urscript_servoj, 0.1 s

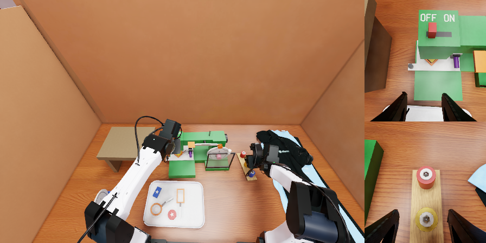R joints -11 96 51 -6 -13 -14, 412 -303 97, 66 8 -75, 12 -99 -1, 51. L joints -22 89 88 -57 -14 -20, 371 143 271, 57 2 -82, 3 -100 0, 36. Camera -41 52 863, 70 5 -71, 3 -100 -3
servoj([-0.1993, 1.6758, 0.8911, -0.1014, -0.2222, -0.2482]) # right
rq_move(112) # right
servoj([-0.3868, 1.5489, 1.5367, -0.9997, -0.2404, -0.3518]) # left
rq_move(153) # left

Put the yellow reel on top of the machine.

servoj([-0.2193, 1.6454, 0.8502, -0.0674, -0.2397, -0.2604]) # right
rq_move(110) # right
rq_move(154) # left
